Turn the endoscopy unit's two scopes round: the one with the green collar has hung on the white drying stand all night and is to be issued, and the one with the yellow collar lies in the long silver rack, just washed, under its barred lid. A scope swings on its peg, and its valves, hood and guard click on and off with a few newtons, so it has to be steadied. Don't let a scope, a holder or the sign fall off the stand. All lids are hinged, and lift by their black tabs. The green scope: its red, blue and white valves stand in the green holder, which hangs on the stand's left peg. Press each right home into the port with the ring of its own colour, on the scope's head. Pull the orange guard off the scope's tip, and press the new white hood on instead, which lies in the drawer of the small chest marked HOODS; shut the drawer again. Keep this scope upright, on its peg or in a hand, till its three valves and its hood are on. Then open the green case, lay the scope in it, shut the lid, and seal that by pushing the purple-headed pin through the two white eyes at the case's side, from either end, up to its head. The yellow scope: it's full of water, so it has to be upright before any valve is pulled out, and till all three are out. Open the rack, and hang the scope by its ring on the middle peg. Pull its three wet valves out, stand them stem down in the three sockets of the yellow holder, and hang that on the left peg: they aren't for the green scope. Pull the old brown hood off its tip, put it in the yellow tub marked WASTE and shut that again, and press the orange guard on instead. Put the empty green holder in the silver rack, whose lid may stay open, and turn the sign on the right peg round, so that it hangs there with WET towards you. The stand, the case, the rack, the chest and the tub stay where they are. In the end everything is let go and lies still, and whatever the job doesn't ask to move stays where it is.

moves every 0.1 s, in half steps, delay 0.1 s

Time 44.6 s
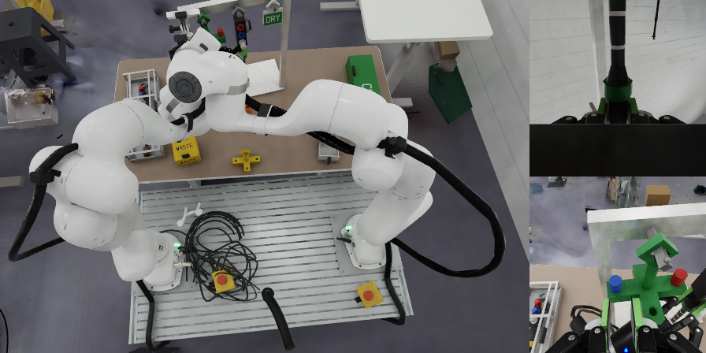C570 R443680422488550586599499514025e564664328 L479704440575479563436500577026e400654305

R490494502506504499500
R496496501
hold
R502496502
R502496500
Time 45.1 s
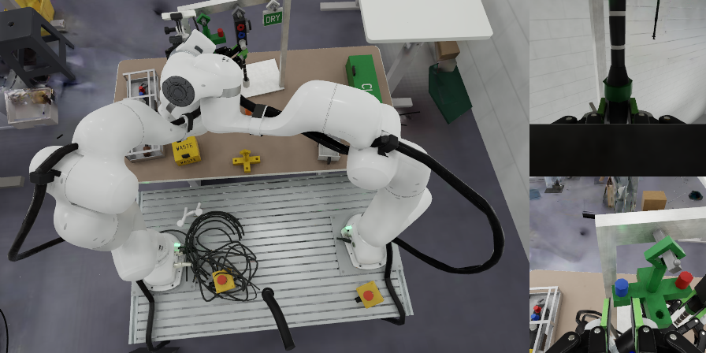C570 R442680422490549587599498513025e562665329 L479704440575479563436500577026e400654305

hold
hold
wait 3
R499508515
R498514527
R494518536498500502500
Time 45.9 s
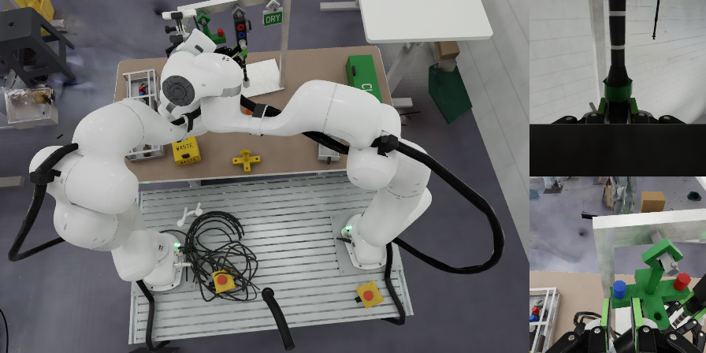C570 R443681426490549587599498512025e562666330 L479704440575479563436500577026e400654305

R493514534
R496508528
R495506522
R495502513500498500475
R495500505500498500475
